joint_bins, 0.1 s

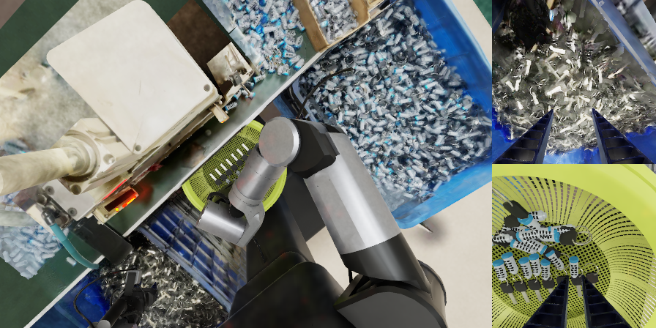R joints -69 -29 99 -111 134 -72 28, 204 -45 -81, 1 0 -100, 14 99 0, 20. L joints -21 82 -76 -99 53 35 89, 128 451 -134, -5 5 -100, -71 -71 0, 54. Camera 324 -236 756, -13 12 -99, -68 -73 0

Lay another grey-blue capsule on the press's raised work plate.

129 129 128 129 129 129 128 48 128 128 128 128 128 128 128 136
